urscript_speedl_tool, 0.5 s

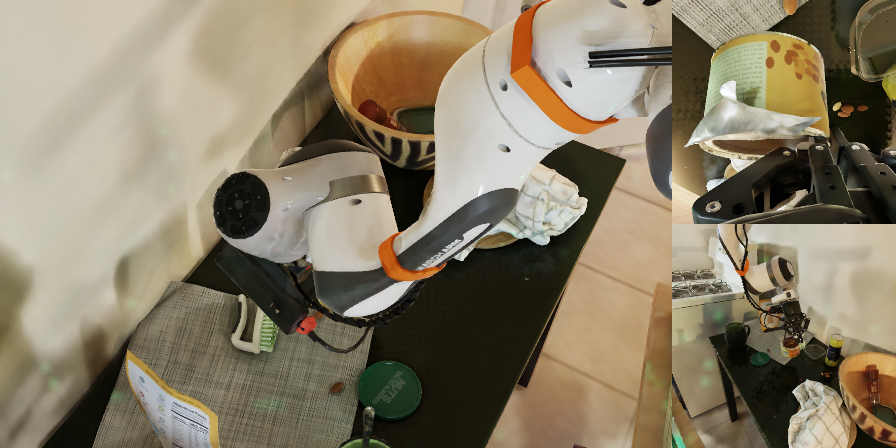R 4 933 698, 29 84 46, -67 -16 72, 8. Camera 1049, 0 78 62, 100 0 0

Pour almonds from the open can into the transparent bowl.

speedl(in_tool([0.025, 0.125, -0.031, -0.47, 0.46, -0.15]), a=5)
rq_move(255)
